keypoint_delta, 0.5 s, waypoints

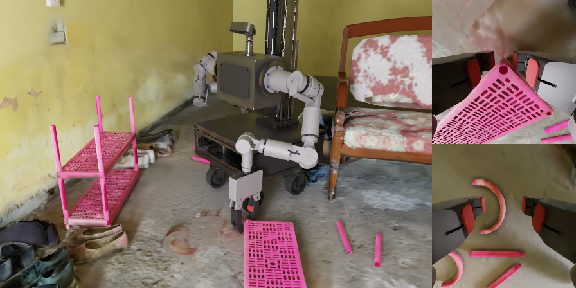R 289 939 2555, 26 96 6, 25 -1 -97, 106. L 137 1004 1583, -1 100 0, 78 0 63, 56. Camera 1042, 0 34 94, 100 0 0

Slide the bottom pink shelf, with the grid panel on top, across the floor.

R496504500501500496498499504 L502504502457500465544501535
